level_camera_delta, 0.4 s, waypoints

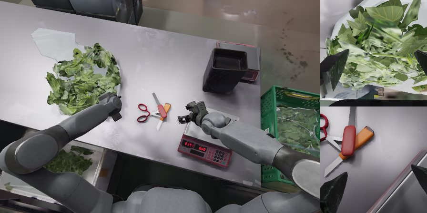R 142 913 396, -27 82 51, 88 1 47, 88. L -328 915 485, -36 79 50, -82 0 -58, 88. Camera 1076, 0 90 44, 100 0 0

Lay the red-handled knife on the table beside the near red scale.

R420517542497509497501 L500500500500500500501
